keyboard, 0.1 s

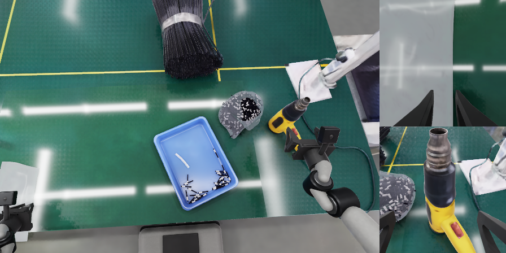R 386 652 210, 0 40 92, 100 0 0, 89. L -549 836 -24, -15 84 52, 99 14 6, 24. Camera 852, 3 95 32, 100 -3 0

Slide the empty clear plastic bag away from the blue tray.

L> w1
